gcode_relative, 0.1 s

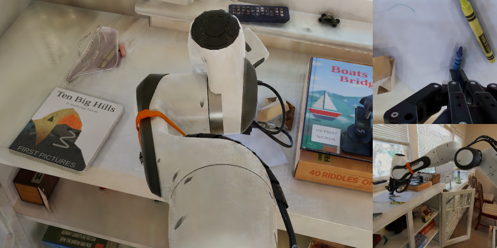R 847 146 21, 45 5 -89, -8 100 1, 6. Camera 137 4 761, 64 19 -75, 29 -96 0

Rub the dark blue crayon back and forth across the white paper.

G91 G1 X3.9 Y-8.9 Z0.0 A0.0 B0.0 C-0.7 S0.0
